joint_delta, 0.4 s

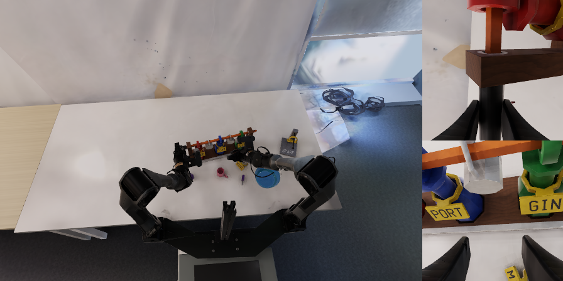R joints 37 93 -35 42 -6 -15, 309 -95 86, 58 32 -75, 22 -95 -24, 48. L joints -50 95 -25 -66 -52 111, 325 174 124, 90 9 -42, -42 -8 -90, 20. Camera -183 39 1031, 52 -1 -86, -6 -100 -3

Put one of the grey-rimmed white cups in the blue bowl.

R601552457726277268499 L500500500500500500480
